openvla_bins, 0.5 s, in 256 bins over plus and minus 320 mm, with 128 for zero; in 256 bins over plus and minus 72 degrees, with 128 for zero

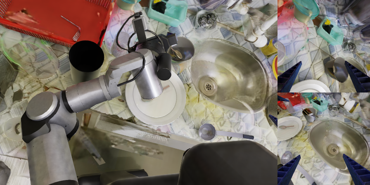R 515 60 800, -60 -54 59, 80 -48 37, 103. L 56 -200 803, 13 -57 81, 92 -23 -31, 103. Camera 842, 26 -25 -93

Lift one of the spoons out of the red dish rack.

128 128 128 128 128 128 255 153 141 146 133 136 129 255
